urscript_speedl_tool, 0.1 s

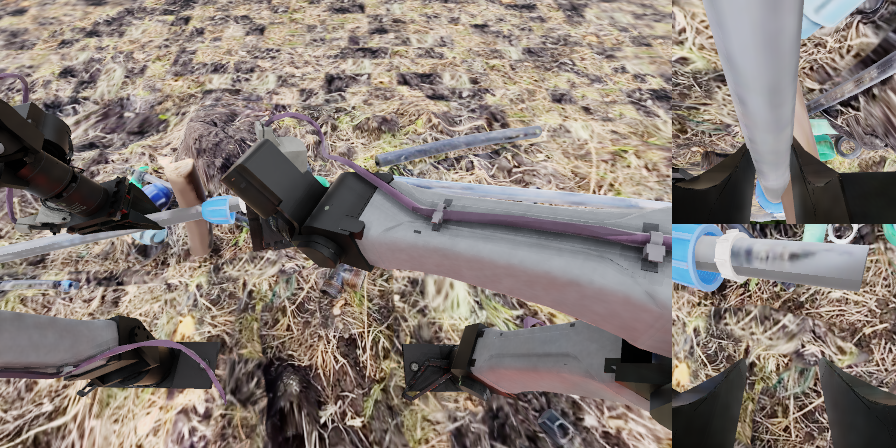R -108 423 223, -44 70 56, 90 28 34, 54. L -347 455 256, 20 98 3, -15 0 99, 23. Camera 818, -1 88 48, 100 1 0

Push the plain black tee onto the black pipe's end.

speedl(in_tool([-0.034, 0.033, -0.015, 0.03, -0.44, -0.96]), a=5) # right
rq_move(95) # right
speedl(in_tool([0.000, 0.000, 0.000, 0.00, 0.00, 0.00]), a=5) # left
rq_move(221) # left
